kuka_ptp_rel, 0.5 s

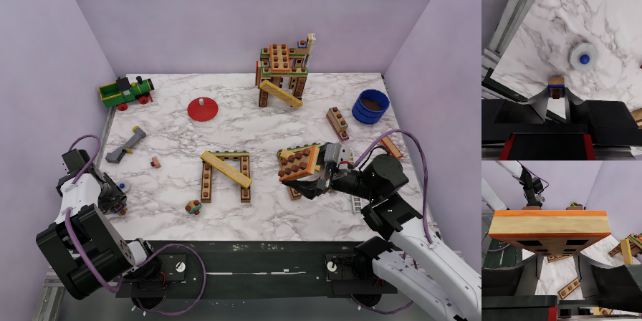R joints 26 40 26 15 -45 -8, 193 -81 252, 32 95 0, 94 -32 15, 63. L joints 34 74 39 -39 -3 -10, 180 431 33, 21 19 -96, 71 -71 1, 31. Camera -107 49 848, 48 -1 -88, -1 -100 0

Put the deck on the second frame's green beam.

R: GRIP(22.4)
L: PTP_REL {A1 0.09, A2 0.13, A3 0.01, A4 0.18, A5 0.03, A6 0.08}
L: GRIP(0.0)
